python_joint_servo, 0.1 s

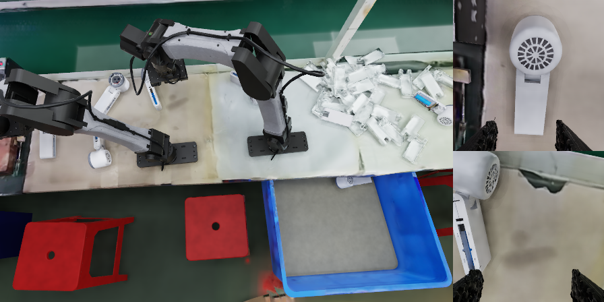R joints 61 108 90 -61 10 51, 220 147 119, 25 7 -97, 15 -99 -3, 64. L joints 82 120 107 -74 15 78, 94 591 121, 26 1 -97, 6 -100 0, 43. Camera -247 12 859, 27 -3 -96, -10 -100 0
right.servo_j([1.058, 1.880, 1.568, -1.063, 0.183, 0.883])
right.gripper.move(0.064)
left.servo_j([1.436, 2.093, 1.871, -1.299, 0.254, 1.369])
left.gripper.move(0.043)

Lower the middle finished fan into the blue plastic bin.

right.servo_j([1.104, 1.999, 1.750, -1.122, 0.239, 0.863])
right.gripper.move(0.065)
left.gripper.move(0.044)
